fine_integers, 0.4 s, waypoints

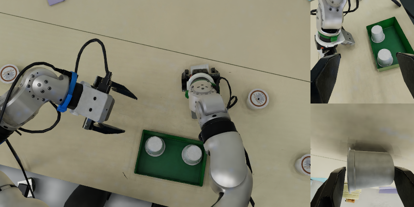R 441 -56 27, 63 10 -77, -32 94 -14, 56. L 249 64 195, 8 -83 -55, -97 6 -23, 65. Camera 133 -35 846, 23 7 -97, 31 -95 0
44074,-5605,2690,-4641,24096,-239,5638,24936,6368,19487,15203,-18308,10511,6520

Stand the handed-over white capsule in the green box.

43947,-5646,2325,-4756,24089,-300,3714,24960,6407,19315,15319,-18260,10276,6628
